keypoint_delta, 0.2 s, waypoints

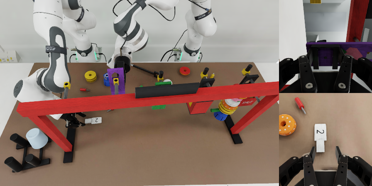R -284 830 416, 53 85 4, 10 -1 -99, 51. L -68 573 435, 1 -1 -100, 0 -100 1, 52. Camera 876, 1 81 58, 100 -2 0

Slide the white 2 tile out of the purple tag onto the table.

R495487510492504506493506497 L503498503499542500499461501
